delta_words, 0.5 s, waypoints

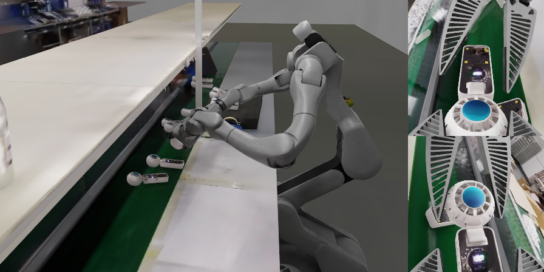R -106 682 1847, -71 40 -58, -63 -73 26, 79. L -116 680 1778, -30 56 77, 79 60 -12, 69. Camera 828, 0 34 94, 100 0 0

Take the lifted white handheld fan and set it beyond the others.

R right 28 up 16 away 38 tipnear 3 cw 3 tipright 3 open 3 L left 19 down 2 near 56 tipaway 2 ccw 8 tipright 4 close 6
